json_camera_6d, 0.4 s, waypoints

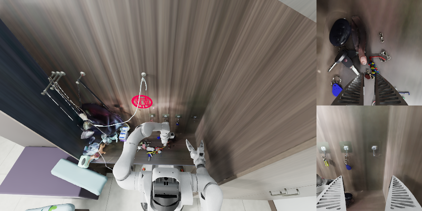R 310 306 1161, 3 -53 85, 100 4 -1, 119. L 66 418 1473, 1 62 78, 18 77 -61, 28. Camera 1446, -1 -62 -79
{"right": {"position": [0.310, 0.306, 1.161], "rotation": [0.033, -0.845, -0.534, 0.999, 0.044, -0.008], "gripper": 0.119}, "left": {"position": [0.066, 0.418, 1.473], "rotation": [0.984, -0.143, 0.102, 0.175, 0.771, -0.612], "gripper": 0.028}}

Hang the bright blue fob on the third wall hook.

{"right": {"position": [0.310, 0.306, 1.161], "rotation": [0.033, -0.845, -0.534, 0.999, 0.044, -0.008], "gripper": 0.119}, "left": {"position": [0.060, 0.412, 1.472], "rotation": [0.981, -0.165, 0.098, 0.190, 0.771, -0.608], "gripper": 0.031}}
